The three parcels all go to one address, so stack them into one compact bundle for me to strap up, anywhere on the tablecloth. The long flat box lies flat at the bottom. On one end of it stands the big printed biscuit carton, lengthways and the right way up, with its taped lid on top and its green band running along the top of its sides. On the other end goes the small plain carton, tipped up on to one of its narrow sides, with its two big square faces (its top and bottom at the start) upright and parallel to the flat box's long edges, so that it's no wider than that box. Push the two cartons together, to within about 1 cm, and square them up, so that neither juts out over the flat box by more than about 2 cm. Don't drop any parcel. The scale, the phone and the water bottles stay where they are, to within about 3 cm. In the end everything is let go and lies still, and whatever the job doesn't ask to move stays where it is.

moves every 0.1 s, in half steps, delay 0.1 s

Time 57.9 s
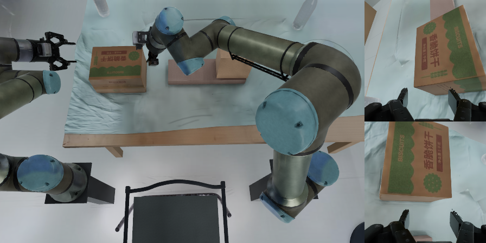C567 R465705406466587535497462593077 L391703404553569549503556418076

R502526500 L500528502
R500526500 L500526502
R502528498 L502528500
R502532498 L502534500
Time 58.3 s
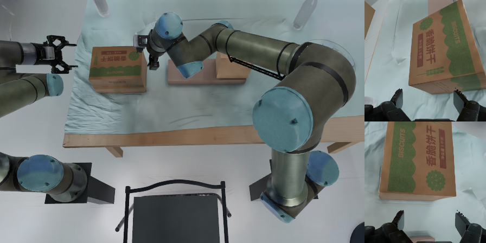C567 R465710406467588535498462593078 L391708405553570548502556417077

R502532498 L502534500
R500532500 L502534500
R500526498 L502526502
R500526498 L502528502
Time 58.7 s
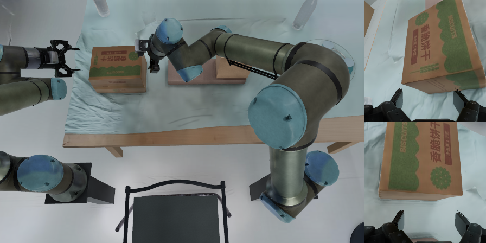C567 R465715406467588535498462593078 L391714404553570548502556417077

R500528498 L502528502
R498532498 L502534500
R498532498 L502534500
R498532498 L504534499
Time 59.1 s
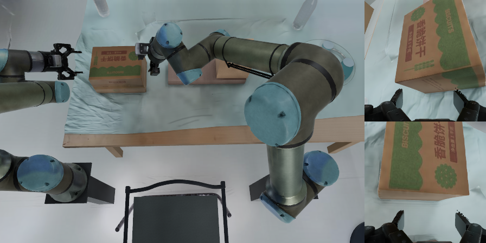C567 R465720406467588535498462593078 L392719405553570548502556417077

R500526498 L504528501
R498526498 L504526501
R498528498 L504528501
R496534499 L506534499
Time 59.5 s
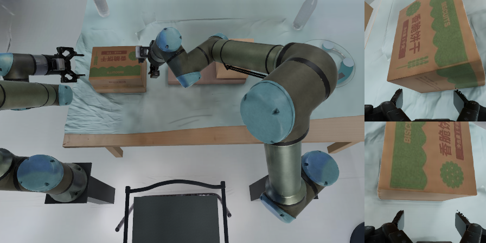C567 R464724406467588535498462593078 L392724405553570548502556417077

R496532499 L506534501
R496530499 L506532501
R498524498 L504526501
R495522497 L506522499
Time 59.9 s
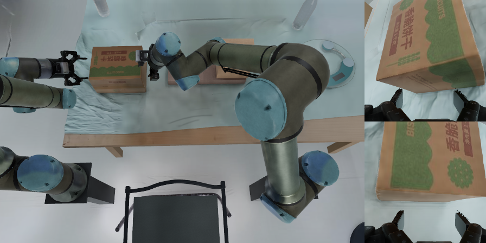C567 R463729406467588535498462593078 L393729405553570548502556417077

R493520497 L506520501
R493520497 L508520500
R494516499 L508518500
R494514499 L508516500
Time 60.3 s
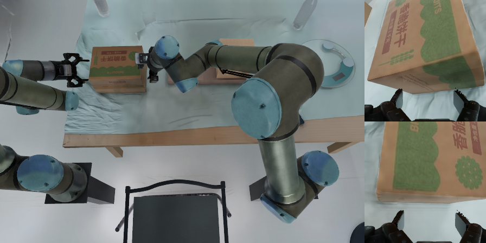C567 R462733406467588535498462593078 L395733405553570548502556417077

R492512500 L506514501
R494510501 L504514501
R492508501 L506510499
R492506500 L508508500
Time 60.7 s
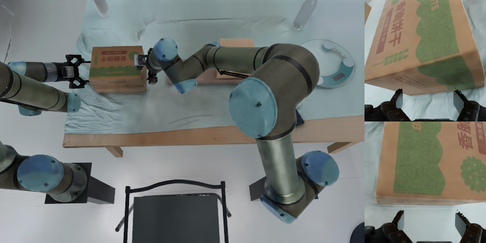C567 R461734406467588535498462593078 L396735405553570548502556417077

R490504500 L510504500
R492504500 L508504500
R494502499 L508504500
R494504499 L506504501
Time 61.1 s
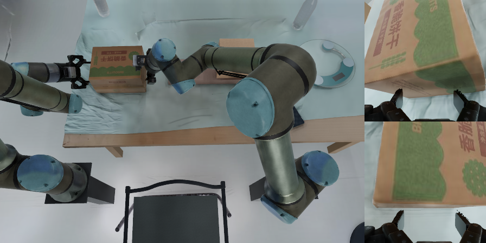C567 R459735406467588535498462593078 L397736405553570548502556417077

R496502499 L504504501
R496502499 L504502499
R496500499 L504500499
R496500499 L506500499
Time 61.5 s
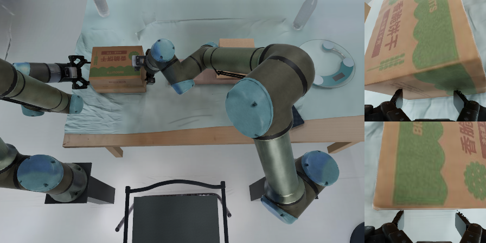C567 R458735406467588535498462593078 L398736405553570548502556417077

R496500499 L506498501
R496502499 L506500501
R494500499 L506498501
R496502501 L506498501
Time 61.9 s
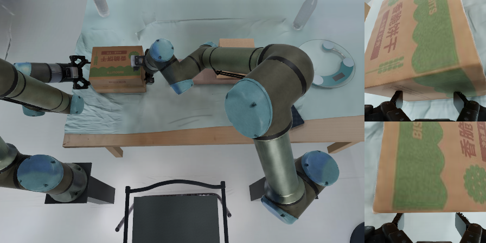C567 R457735406467588535498462593078 L399736405553570548502556417077

R494500499 L506498501
R494500499 L506498501
R494500499 L506498501
R495500497 L506498501
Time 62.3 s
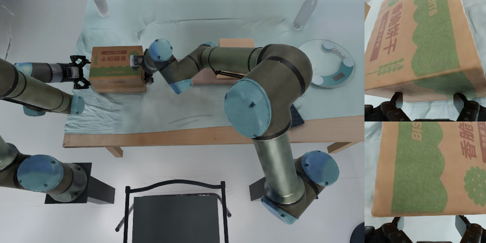C567 R457735406467588535498462593078 L400736405553570548503556417078

R495500497 L506498501
R495500497 L504498501
R495500497 L504498499
R495500497 L504498499
R495500497 L504498499
R495500497 L504498501
R495498497 L504498501
R495498497500494500500 L506498501500504502500
R493498497500492500500 L508498500501506504500
R495484497496492501500 L510482500498506502500
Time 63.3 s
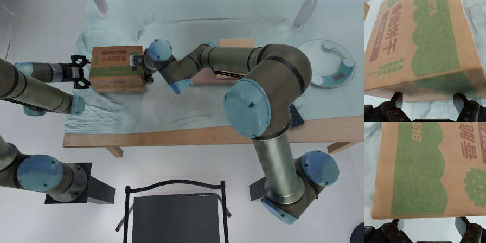C567 R457735406467588535495462592078 L400736405552571548501556417078

R500468498494496501500 L513468502496504501500
R514442497482498501500 L525442503486502499500
R525426501474500501500 L538428505475502499500
R535422504464500501500 L548424507465502496500
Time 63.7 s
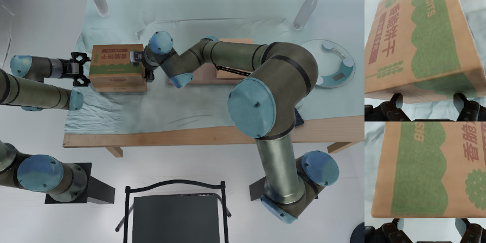C567 R459728406467591525494472596078 L403729405552575540499548412078

R537430503462500501500 L550432507461502497500
R541438502460500502500 L552440506461502497500
R541442502458500502500 L554444506461500497500
R541448502460500502500 L554452506463500497500
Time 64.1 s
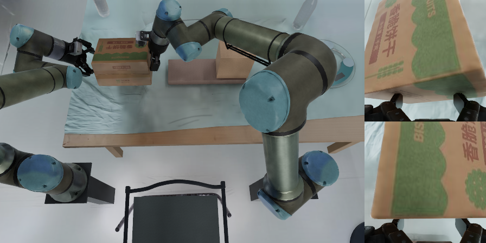C567 R468718406468595501495497600078 L411719405553583520499524403078

R539452503462500503500 L552456506463500497500
R529468501470498504500 L542466506471502497500
R521476502476498502500 L534474506477502498500
R508486499488498502500 L519486505489502498500
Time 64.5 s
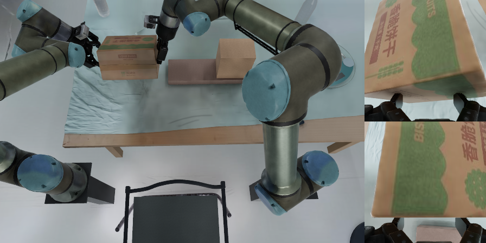C567 R475712407468593482494517598078 L418713406553585502499503400078

R500492498 L513490504
R493498497 L507496503
R493494497 L507496503
R493494497 L507496503
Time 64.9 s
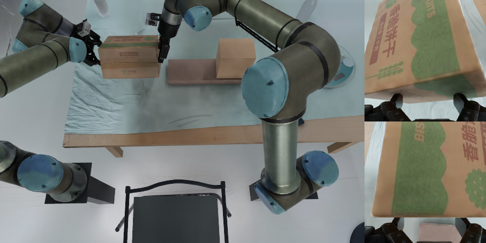C567 R475712407468593480495520598078 L419712406553585501499501400078

R493494497 L507494503
R493494497 L507494503
R493494497 L507494503
R506486499490500502500 L519486503489500498500
R520478500478500502500 L531478504479500498500
R527474503472500501500 L540474507473500497500
R525478501474500501500 L538478505477500496500
R523480502478500500500 L536480505477500498500
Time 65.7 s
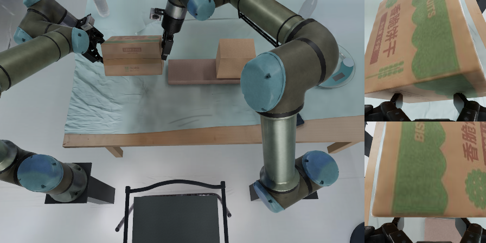C567 R480708408469589467495533594078 L424709406553584489499487401078

R520482500480500502500 L534482506479502498500
R520482500480500502500 L534484506479502498500
R520482500478502502500 L533484504479500498500
R523482502476502502500 L538482505477500498500
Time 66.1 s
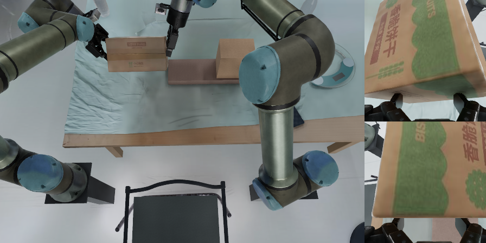C567 R485706408469584455495546589078 L429707407553581477499473404078

R521484502478502502500 L534484506479500498500
R521486502478500502500 L536486505481500495500
R521486502478500502500 L536488505479500498500
R525486503476500502500 L538486507477500498500
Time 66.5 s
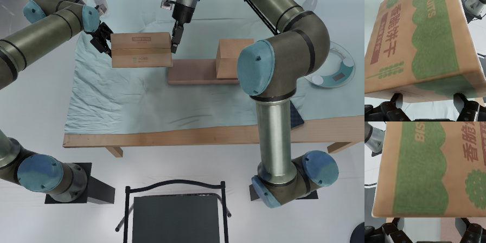C567 R490704409469577444496558581078 L434705407554577466499461408078

R521488502480500502500 L534488506479500498500
R521488502480502502500 L536490505481500497500
R523490502480502502500 L538492505479500498500
R527490503476502502500 L540490507477500498500
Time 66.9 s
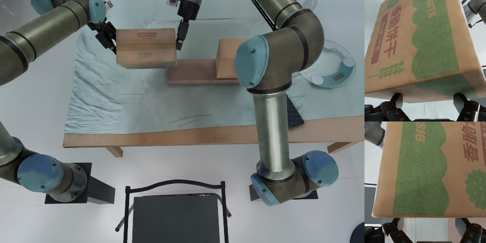C567 R496702409469569434496568573078 L439703408554572456499449414078

R523492502478500502500 L536492505479500496500
R523494502480500502500 L536494505481500497500
R523496502480502500500 L538498505481500497500
R527496503478502500500 L542498506479500498500
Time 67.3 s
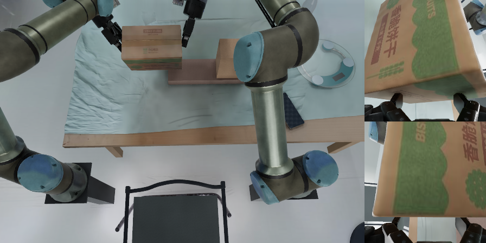C567 R501702410469559426496577563078 L444703408554565447499438422078

R527498503478502500500 L542498506477500496500
R516496501486500503500 L529498505485500497500
R516502501488500502500 L529502505487500498500
R518504501488500500500 L531506504487500498500
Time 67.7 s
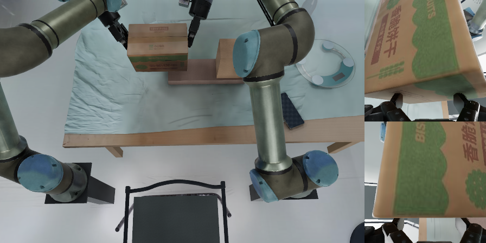C567 R505702410469551420496583555078 L449703409555559440498430429078

R525508501484502499500 L540508505484500499500
R525506501484502501500 L538508505483500497500
R525506501482502501500 L538510505483500497500
R516504501488500500500 L529506505489500498500
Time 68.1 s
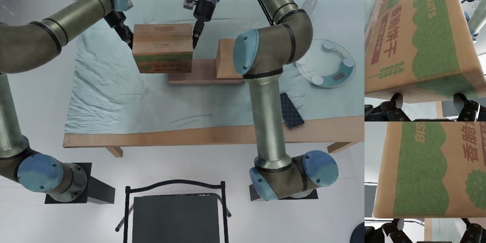C567 R511704411469543415497589546078 L455705409555552434498422437078

R512510500492500500500 L527512503494500499500
R512514500494502501500 L527516503496500499500
R516520501492502501500 L529522505493500497500
R514518499492502501500 L527520505493500497500
